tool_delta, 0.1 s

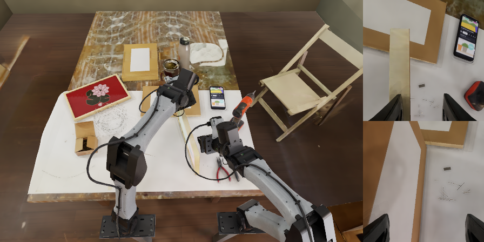R 117 748 429, -36 64 68, 93 16 33, 69. L 20 689 570, 12 79 60, 92 -32 24, 37. Camera 929, 1 83 56, 100 -2 0

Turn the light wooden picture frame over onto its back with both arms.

R531486445482510488501 L483489522508496501499
